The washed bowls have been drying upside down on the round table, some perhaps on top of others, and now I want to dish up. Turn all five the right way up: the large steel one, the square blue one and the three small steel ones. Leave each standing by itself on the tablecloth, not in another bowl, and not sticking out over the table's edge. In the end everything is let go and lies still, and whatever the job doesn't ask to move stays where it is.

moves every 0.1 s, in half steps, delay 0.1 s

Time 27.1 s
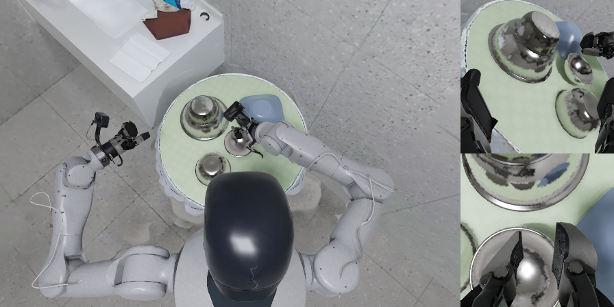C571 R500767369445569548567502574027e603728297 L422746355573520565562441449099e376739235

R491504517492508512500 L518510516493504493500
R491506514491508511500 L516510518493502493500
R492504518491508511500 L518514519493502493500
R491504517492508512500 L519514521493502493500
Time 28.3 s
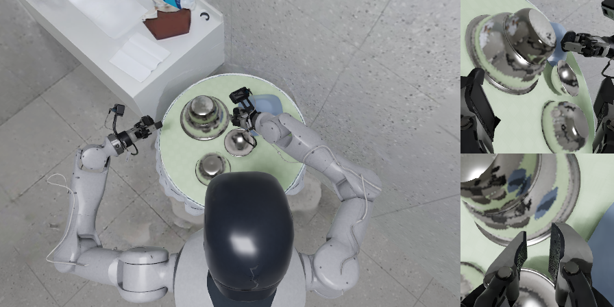C571 R497768380437561548575531558020e598736298 L433754365580517558548424456093e381746250

R489504515491508514500 L518512516492502491500
R491506517491510514500 L519514521491502490500
R492508518491510514500 L520512519489502491500
R494506511492506510500 L512506513495502494500
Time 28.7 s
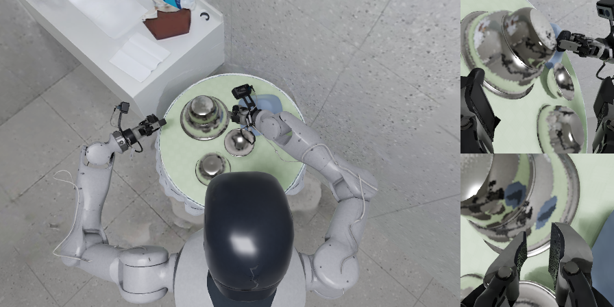C571 R496768384435558549575541551020e596738299 L436756368581516556543419461093e383749254

R494506511492508510492 L514506512495502494494
R491504514492510512492 L516512518492502491494
R489506515491510514495 L520514519491502490500
R489508515491508514500 L519512521491502490500
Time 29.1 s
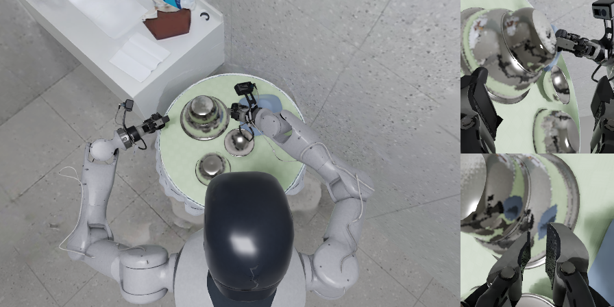C571 R495769387433555550575550544013e594741299 L439758371583515554538415465088e386751259

R491506517489510515500 L519510518491502490500
R492508515489510515500 L519510518491500490500
R492506512491508514500 L516510515491500490500
R492508510491508511500 L515510513493502490500
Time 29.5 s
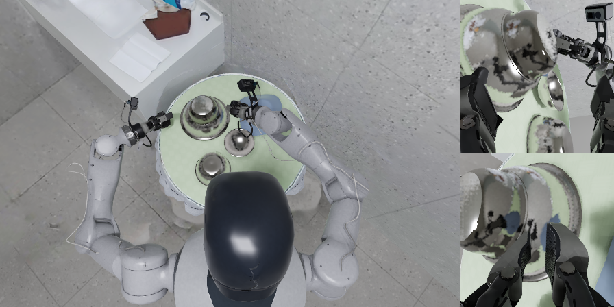C571 R494770390431552551572560535013e591743299 L443761375584512553532410470088e390754263

R493506507494506508500 L511508512496502493500
R493506507494506508495 L511506512496500493493
R494504508492506510495 L511504509495500491493
R493504507492506510500e485520495 L511506509493500493500
